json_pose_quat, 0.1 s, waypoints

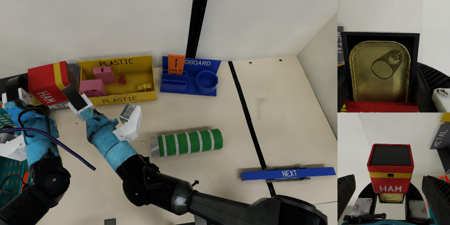R 356 140 282, 82 58 -1, -3 2 -100, 89. L 401 257 280, 94 33 -5, 5 0 100, 66. Camera 114 -36 706, 41 -7 -91, -13 -99 2
{"right": {"position": [0.356, 0.140, 0.282], "rotation": [0.629, -0.626, 0.338, -0.312], "gripper": 0.089}, "left": {"position": [0.401, 0.257, 0.280], "rotation": [0.394, 0.427, 0.585, 0.566], "gripper": 0.066}}

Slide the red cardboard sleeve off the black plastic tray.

{"right": {"position": [0.379, 0.162, 0.282], "rotation": [0.630, -0.625, 0.340, -0.312], "gripper": 0.090}, "left": {"gripper": 0.026}}
